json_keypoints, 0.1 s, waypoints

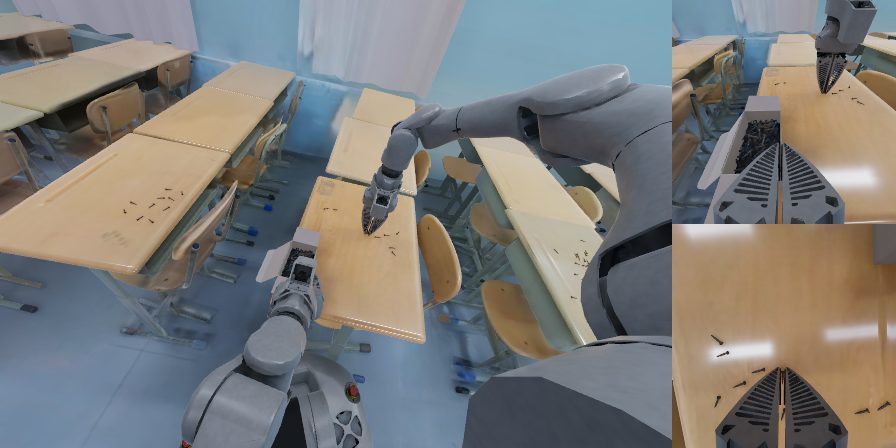R 536 -339 16, 0 0 -100, 51 86 0, 5. L 380 -104 55, 73 -34 -60, -43 -90 0, 2. Base. Head -18 48. Camera 54 8 613, 63 -29 -72, -26 -95 17
{"right": {"points": [536.3, -338.8, 136.2, 529.8, -349.9, 16.3, 542.6, -328.3, 16.2]}, "left": {"points": [292.8, -62.4, 127.0, 375.1, -113.5, 55.4, 384.6, -93.5, 55.4]}, "base": [0.0, 0.0, 0.000], "head": [-0.311, 0.833]}

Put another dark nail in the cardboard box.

{"right": {"points": [538.5, -339.1, 158.4, 533.3, -346.7, 38.3, 543.4, -329.4, 38.5]}, "left": {"points": [293.2, -63.9, 127.5, 376.2, -113.3, 55.7, 384.7, -95.2, 55.8]}, "head": [-0.296, 0.824]}
